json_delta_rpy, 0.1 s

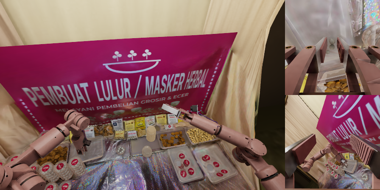R 450 -87 454, 46 88 13, 71 -28 -65, 68. L 478 357 35, 0 7 -100, -100 3 0, 21. Base. Camera 57 1 833, 77 0 -63, 1 -100 0

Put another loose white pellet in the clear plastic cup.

{"left": {"position": {"x": 0.2, "y": 0.0, "z": -2.0}, "grip": 0.28}}
